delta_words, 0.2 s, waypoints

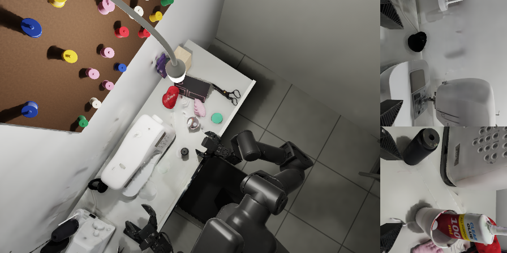R 58 1047 32, -53 80 28, 49 2 87, 98. L -298 995 -327, -71 26 66, 69 3 73, 108. Camera 1154, 0 99 11, 100 0 0

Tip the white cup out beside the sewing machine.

R right 5 down 16 away 17 cw 1 tipleft 1 close 1
